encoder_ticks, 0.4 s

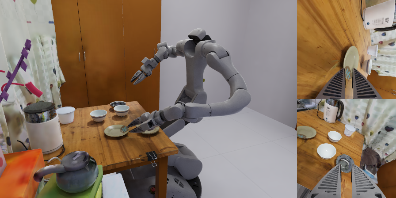R joints -143 -64 67 -166 112 -60 -54, 373 -265 219, 76 2 -65, 33 -87 36, 31. L joints 98 49 -3 -106 -137 37 29, 519 175 58, 59 -62 -52, 36 -38 86, 21. Camera 756 1163 614, -31 -88 -34, -94 34 0
420,1322,2815,156,3319,1361,1431,31,3168,2611,2013,843,488,2465,2378,21

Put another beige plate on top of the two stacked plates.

420,1322,2815,156,3319,1361,1431,32,3135,2593,2055,881,524,2468,2354,23
